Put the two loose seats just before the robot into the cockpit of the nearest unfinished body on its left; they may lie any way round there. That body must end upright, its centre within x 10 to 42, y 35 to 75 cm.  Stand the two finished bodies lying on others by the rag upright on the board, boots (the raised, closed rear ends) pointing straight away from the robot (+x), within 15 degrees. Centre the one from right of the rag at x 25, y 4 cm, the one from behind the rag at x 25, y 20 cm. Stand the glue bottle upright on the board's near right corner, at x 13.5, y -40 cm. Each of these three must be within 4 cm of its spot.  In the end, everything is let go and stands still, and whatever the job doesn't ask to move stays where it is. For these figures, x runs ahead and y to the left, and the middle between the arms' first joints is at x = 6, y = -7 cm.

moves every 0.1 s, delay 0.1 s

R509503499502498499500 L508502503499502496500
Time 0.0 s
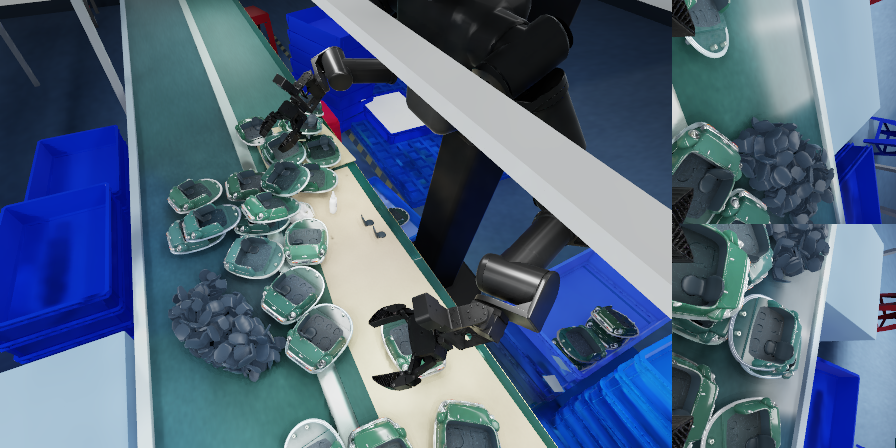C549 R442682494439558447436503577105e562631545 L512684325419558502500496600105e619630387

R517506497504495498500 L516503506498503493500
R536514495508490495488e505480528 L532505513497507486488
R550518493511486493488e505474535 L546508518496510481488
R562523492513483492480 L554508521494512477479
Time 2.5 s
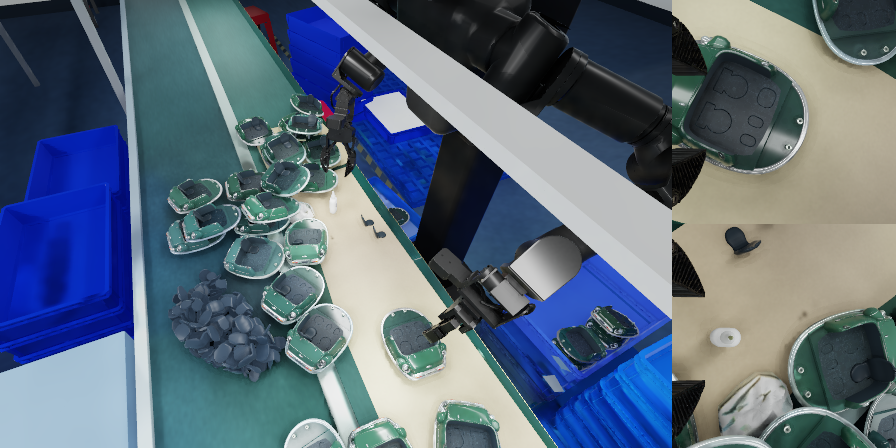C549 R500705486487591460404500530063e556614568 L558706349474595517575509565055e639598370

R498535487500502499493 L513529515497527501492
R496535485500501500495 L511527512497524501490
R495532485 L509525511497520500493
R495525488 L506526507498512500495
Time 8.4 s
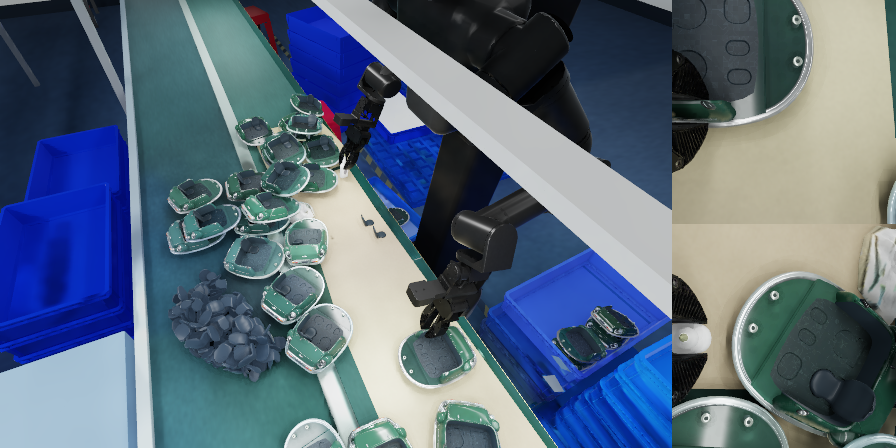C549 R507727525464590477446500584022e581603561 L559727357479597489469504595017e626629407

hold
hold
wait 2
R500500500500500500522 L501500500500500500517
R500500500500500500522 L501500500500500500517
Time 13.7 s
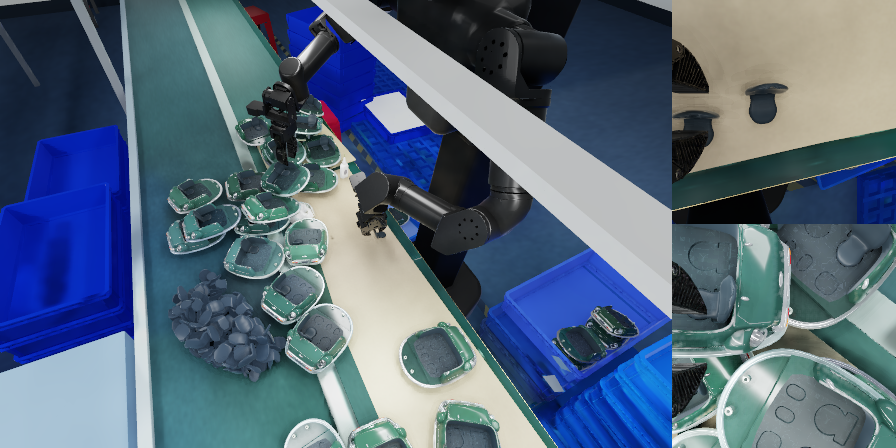C549 R456709511502600508548492587037e506611566 L531731449516589542594473521029e576637374

R504509501501500500464 L503509503499500500471
R504504501501500500464 L502503501499500500471
R501501500500500500474e498497501 L501500500500500500481
R500500500500500500485
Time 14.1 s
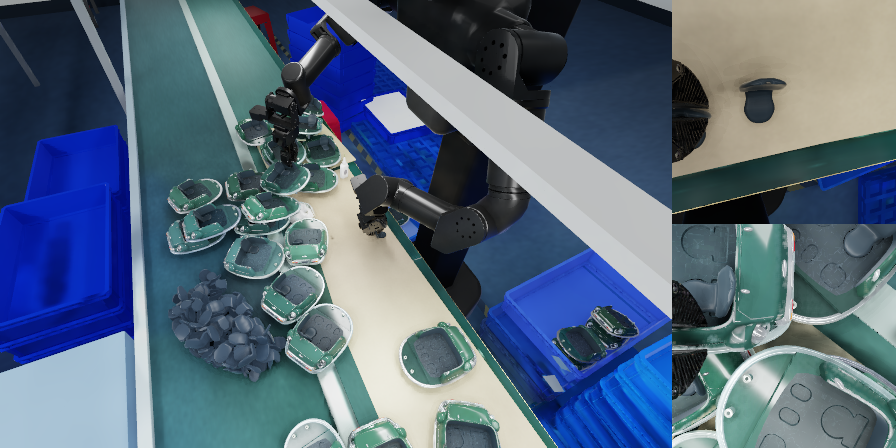C549 R457712511502600508548492587016e507613566 L532734450516589542594473521005e576638376

R501500500500500500485
R501500500500500500485
R500492500 L501494499
R500485500 L501487499
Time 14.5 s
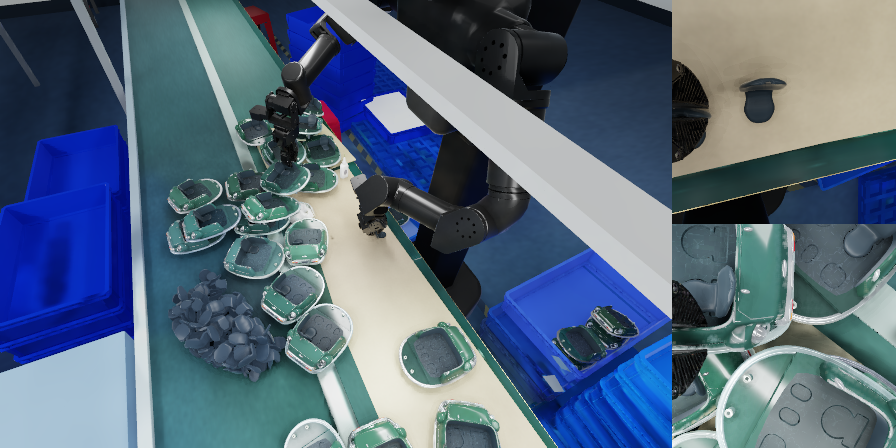C549 R457712511503600508548491587016e507611566 L532734450516589542594473521005e576638376

R498471500 L499475501
R496460500 L498467501
R496463499 L497469502
R497471499e491475510 L498475501
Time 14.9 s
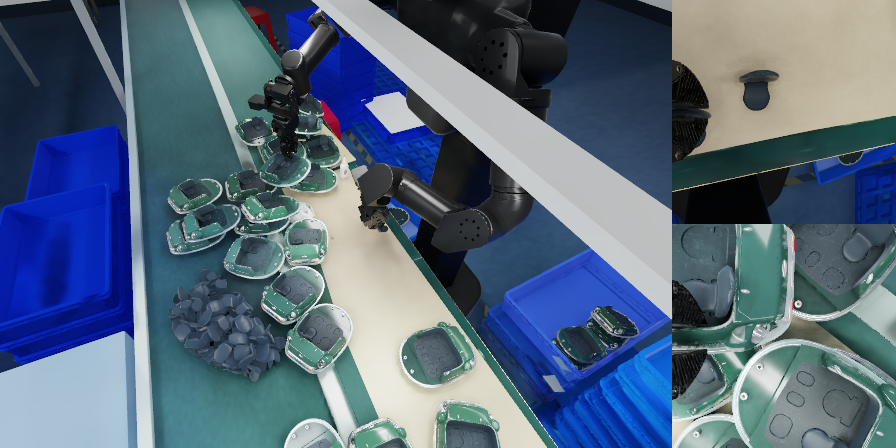C549 R458700511503600508548491587016e506606570 L533724450517589542594472521005e576636373

R499485500e492483506 L499487501
R497494500 L499496500
R498499499
R498499499
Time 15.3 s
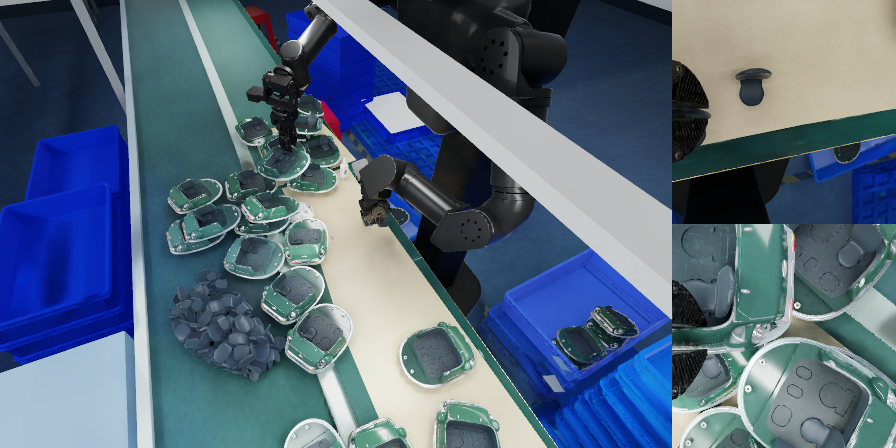C549 R458695511503600509548491587016e504601572 L532720450517589542594473521005e576636372

R498498500
R498498500
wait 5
R505499493499497501490 L501497493
R509498487499494502490 L503493486
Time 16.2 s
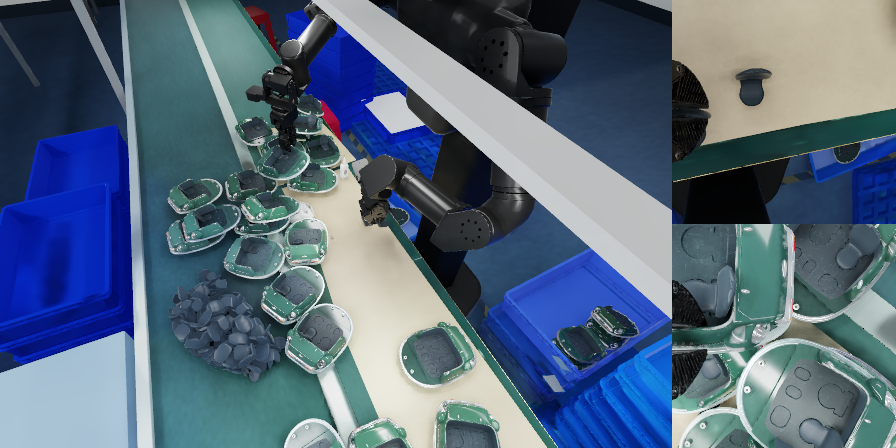C549 R457694511502600508548492588016e504601572 L533719450517589542594473521005e577635370

R521497475498488503490 L507487471
R529496465498483503490 L509482460500499500496
R538498454497480503490 L512482448
R539499448497479505490e500522486 L514482445500498501496
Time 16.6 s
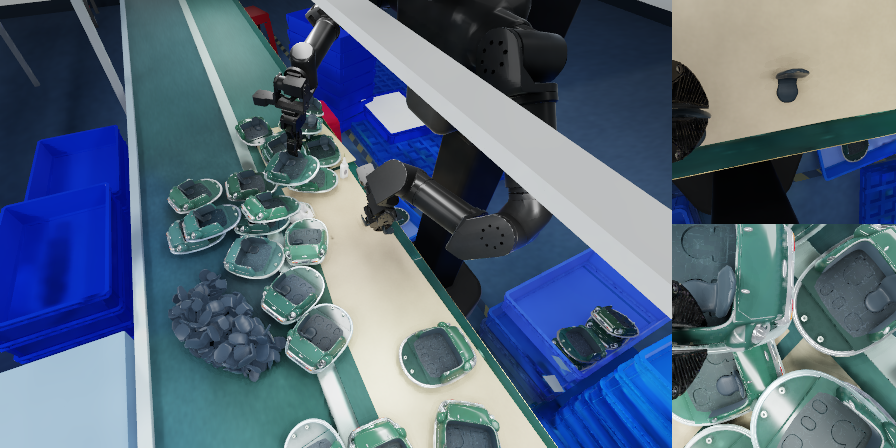C549 R465693500495600506531496595016e505604570 L536714436516589542594473521005e583628361

R541501445496479504490e500526482 L515486440
R541502445496479504490 L515489439500498500496
R540503447497480504490 L515493437500497500496
R541503446497480504490 L515495437500497500496
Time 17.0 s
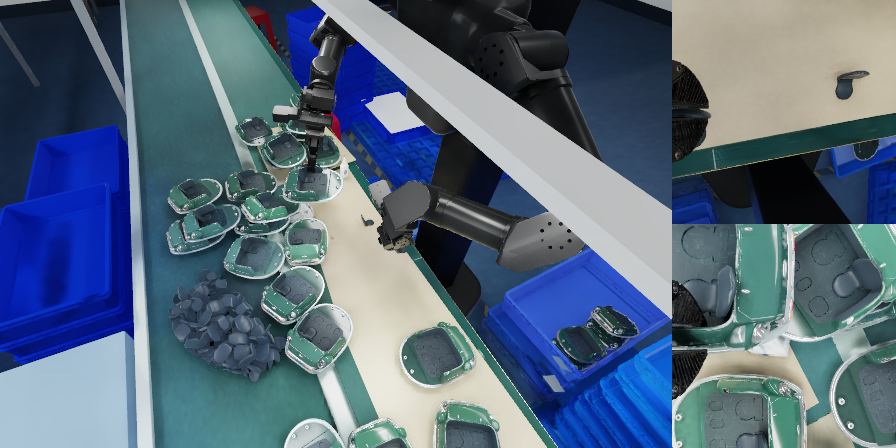C549 R480693479486599499501501600016e506615563 L542708412515589543594473523005e595612347

R540505446497481504490 L516498435499497499496
R541508446497482504490 L516498434499497500496
R540513449497484503490 L516499435
R541517450498486502490 L517501434499497499496
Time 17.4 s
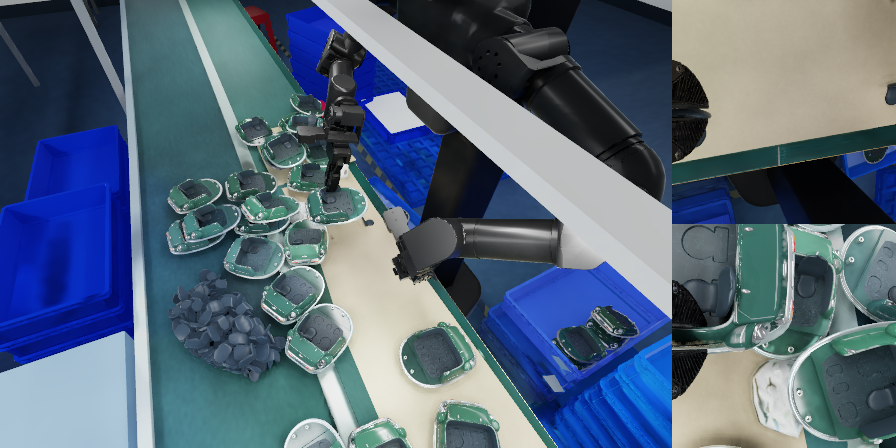C549 R495696457481598491475504597016e509628549 L549706387513589544593473526005e602594339

R540523452499490502490 L517503435499497499496
R540526453499492501490 L517504433498497500496
R535531463499493500490 L517504435
R528534470499495500490 L518506435
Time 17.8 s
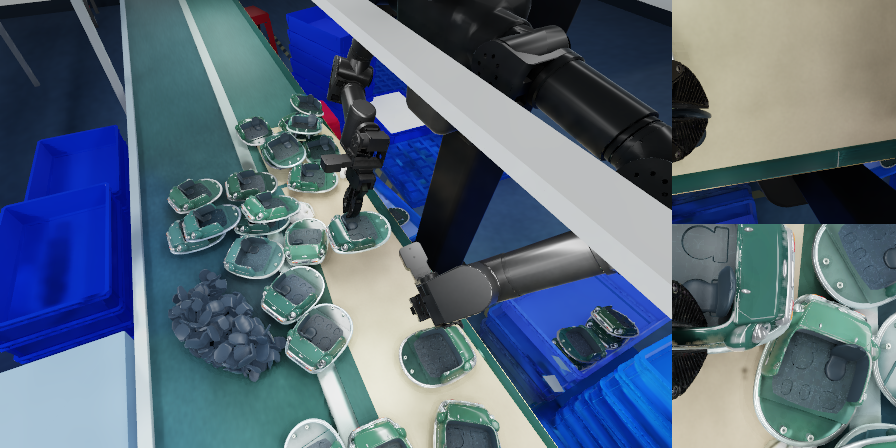C549 R510705438479597485462506592016e514638533 L555707361512589544592474528005e603585337

R517538484 L515510441499497499496
R511539492501498500490 L513515447499497499496
R505533499 L507525466
R503526500 L502534480
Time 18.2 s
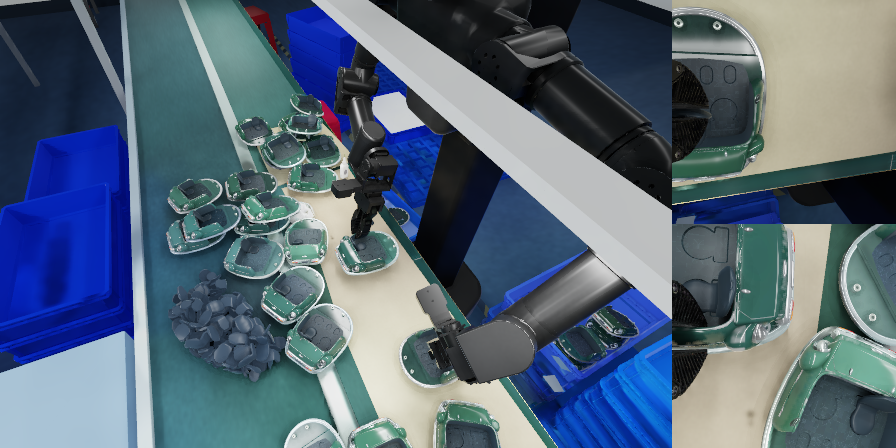C549 R516720431479597485458505591016e518641525 L562712339513589543591472530005e602591338

R502517499 L499529495
R502513500e508502497 L498521497
R503506499e507502499 L498515497
R504502500 L499512499
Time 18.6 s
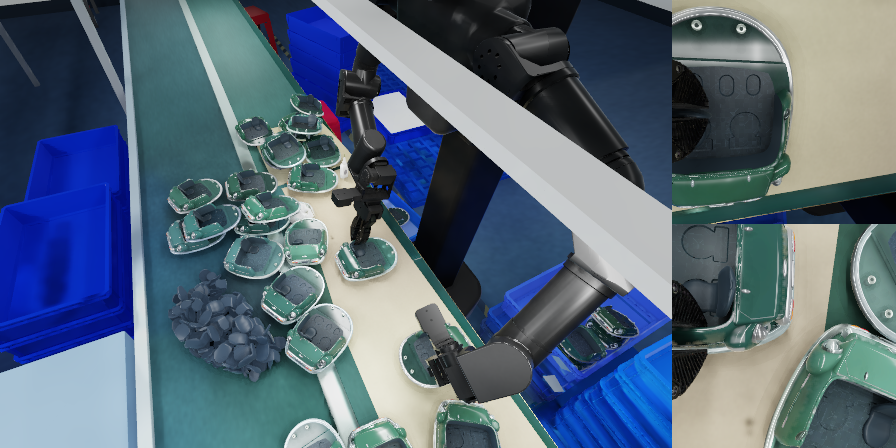C549 R515727431479596485458505591016e519641524 L562723336512589543591473531005e599603342

R504501500 L500506499
R503501500
R503501500
R503501500
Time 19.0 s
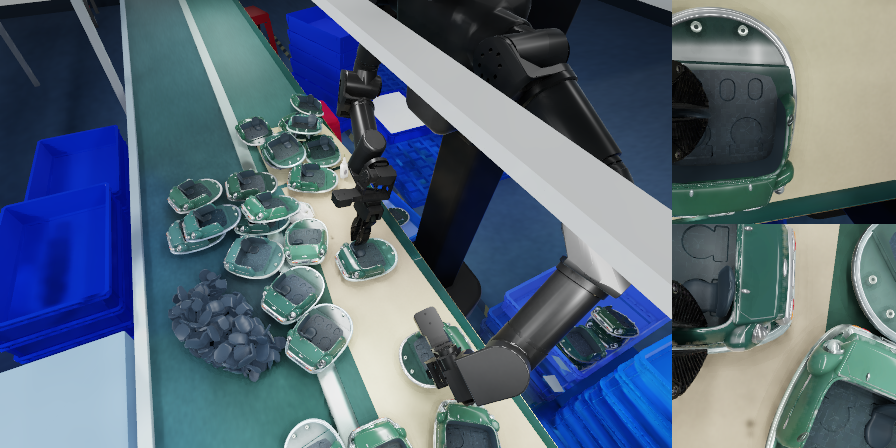C549 R515727431479597485458505591016e520641523 L562725336512589543591473531005e597606343

R502500500
R501500500
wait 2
R501500500500500500517 L500500500500500500514
R501500500500500500517 L500500500500500500512
R500500500500500500514 L500500500500500500509
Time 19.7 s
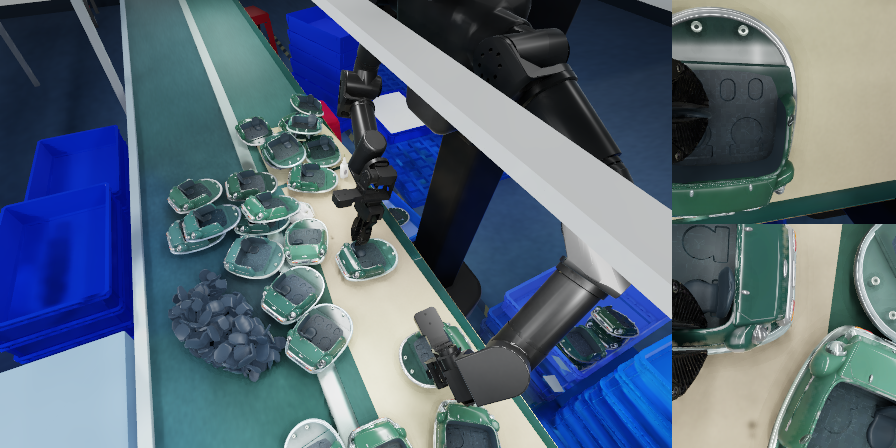C549 R516727431479597485458505590021e520642523 L562725336512589543591473531010e597606343

R499501501500501500506
hold
hold
hold
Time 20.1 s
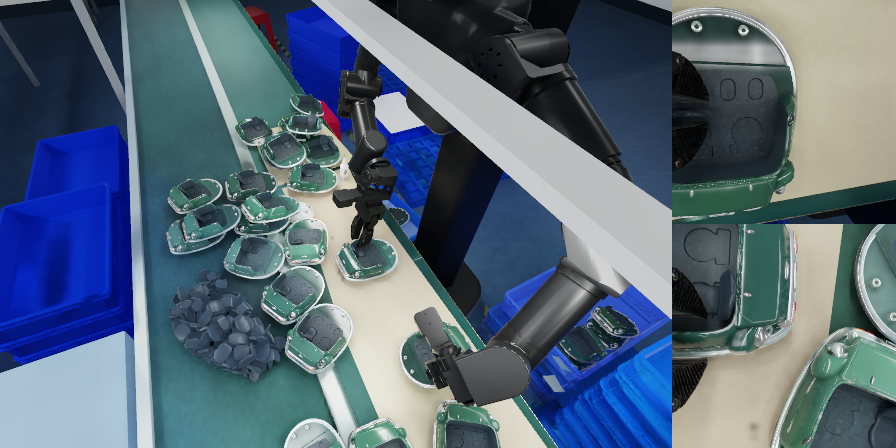C549 R516727431479597485458506591031e520642523 L562725336512589543591473531016e598605343

hold
R499492501 L498492500
R500483501 L497484499
R500467501 L495469499
R499455501 L493458500
R491455512 L490462511
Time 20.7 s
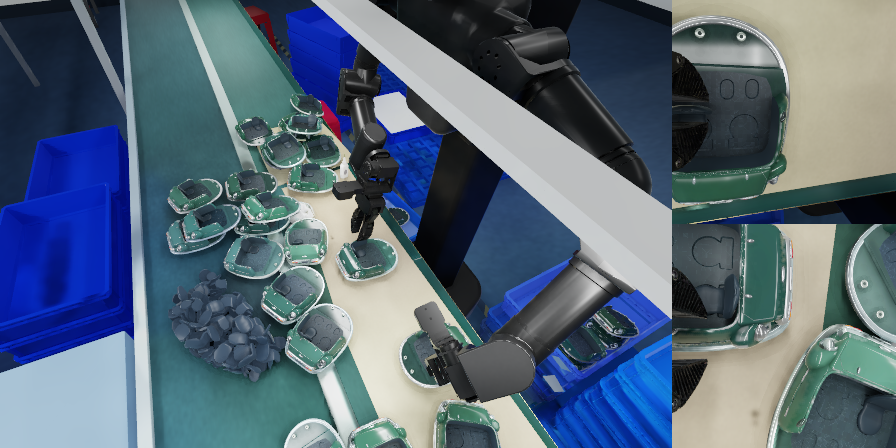C549 R516718432479597486459505591031e519641527 L560716335512590543591473532016e600598341

R484461525 L489471523
R474469541e491484543 L486485544502500500500
R471473548e490477550 L483494555
R469477553 L482497564502500501500
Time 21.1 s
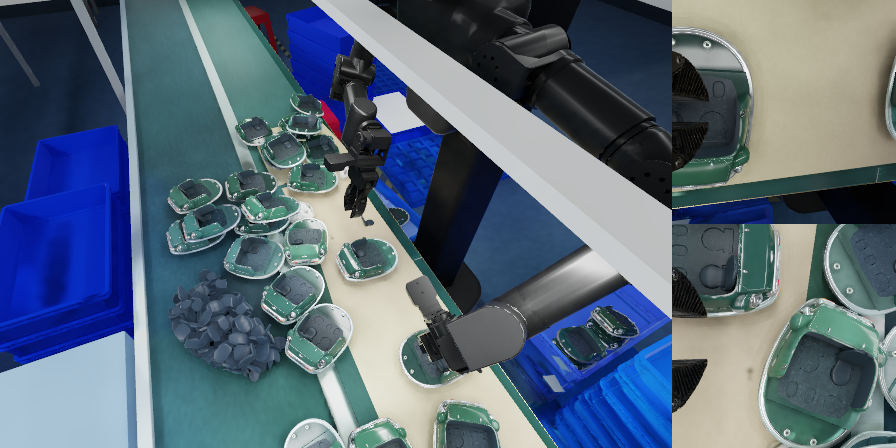C549 R509703444480597485458506591031e515635539 L555707346511590543590473533016e603587337

R468478553500500502500 L481496564
R467480553499500504500 L481496564501500500500
R468482554499500505500 L479497565
R467484556499501507513 L479497565501500501500
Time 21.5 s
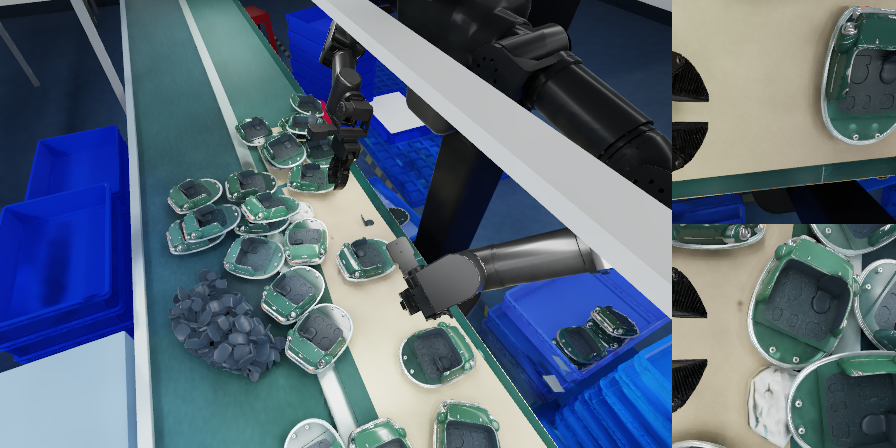C549 R496695466476596483458505591031e509618561 L548706371511590543590473534016e603591339

R467486556499501508513 L478498565
R468488557499501509519 L479499565501499501500
R467490557499502510513 L479500566
R472492553500501508515e489433512 L480502565
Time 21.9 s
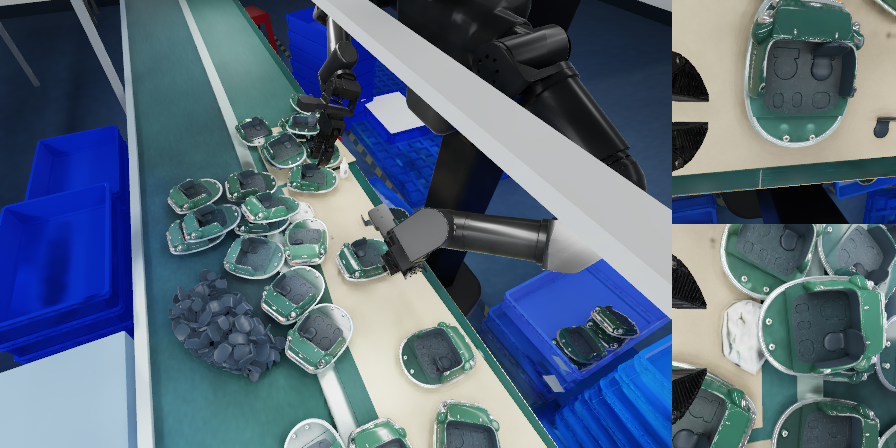C549 R481689488464591480460504592048e505591576 L539707396510590542589473536016e601607345

R476494548500501507510 L480503565502500500500
R481496536501501506509 L481504564502499500509
R489499526501501504506 L480505564502499501509
R497500511e492487496 L481507564501500500511
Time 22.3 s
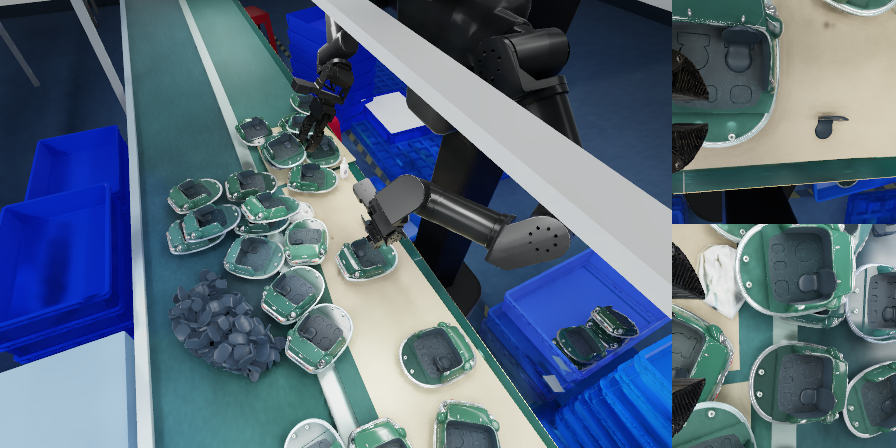C549 R471686504454587480461500592061e502571579 L531709421509590543589473537020e592625358

R501501505e492494496 L482509562500500500507
R503501500 L484509556501500500508
R502501501 L486509549501500500505
L490508533500499500505
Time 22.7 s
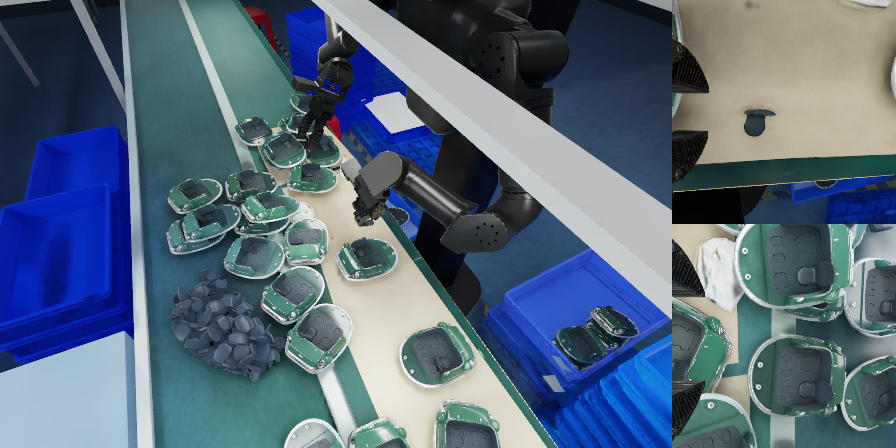C549 R471686506453586481461500592063e500568578 L524713446508589544589473538030e581637373

L494505523
L497503509
L499500503
hold
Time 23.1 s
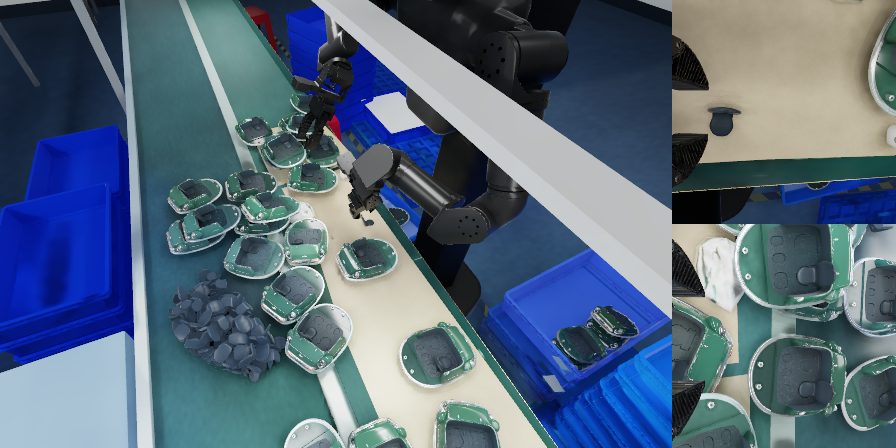C549 R471686506453586481461500592063e500568578 L521714454508589545588473538034e577640381

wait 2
L500508503500502500500
L500516507500505500500
L502528514500508499494
L502536518500509499494
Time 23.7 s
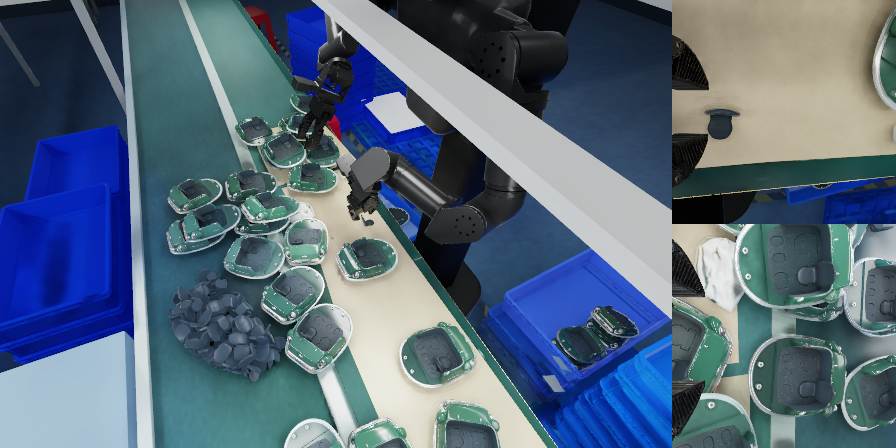C549 R471686506454586481461500592063e500568578 L521719456510589544590474534034e575640382

L504534516499506499500
L505529512
L504521510
L505516508
